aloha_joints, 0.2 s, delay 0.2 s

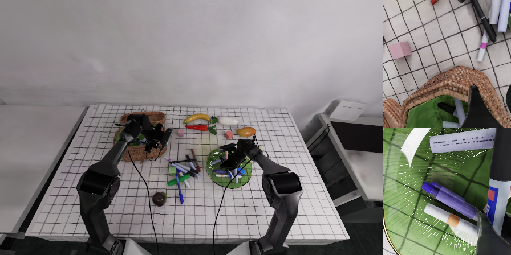R joints 8 112 -73 12 57 -21, 352 -206 36, -4 15 -99, 39 -91 -16, 15. L joints -12 109 -100 -12 70 100, 418 147 165, 19 -24 -95, -90 34 -26, 31. Camera -65 10 894, 63 -2 -78, 1 -100 3
[-0.217, 1.909, -1.744, -0.202, 1.220, 1.746, 0.31, 0.135, 1.954, -1.283, 0.207, 0.992, -0.361, 0.15]

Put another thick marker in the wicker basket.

[-0.338, 1.900, -1.679, -0.290, 1.201, 1.671, 0.31, 0.142, 1.876, -1.355, 0.190, 1.117, -0.315, 0.00]
